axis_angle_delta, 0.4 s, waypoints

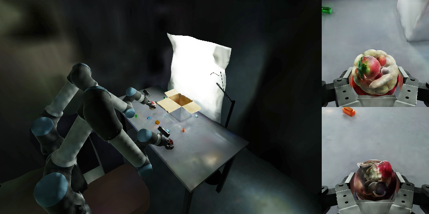R 670 -230 35, 70 0 -72, 0 -100 0, 54. L 816 202 73, 69 -5 -72, -8 -100 0, 58. Camera 176 -805 873, 49 67 -57, 81 -59 0

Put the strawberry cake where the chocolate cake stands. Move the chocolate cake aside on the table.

right position: -3.4 -0.3 3.0; rotation: 0.66 0.48 0.58 0.5; gripper: 8.5
left position: -3.2 -13.9 0.2; rotation: 0.00 0.00 1.00 9.7; gripper: 1.8
